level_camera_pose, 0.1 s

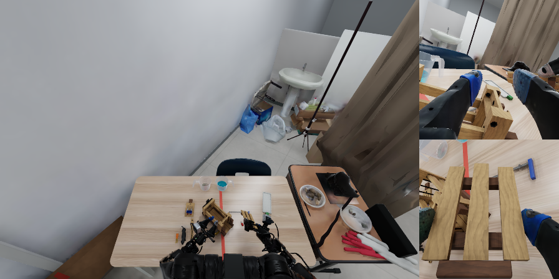R 246 1072 384, -32 58 75, 81 58 -10, 84. L 36 1051 391, 66 -34 67, 58 -34 -74, 32. Camera 1221, 0 71 71, 100 -1 0
R561768346468558575581558490084 L509763348566466567558466426032

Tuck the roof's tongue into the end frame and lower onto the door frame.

R550760348449553567566575491043 L510762349566465567558467426031
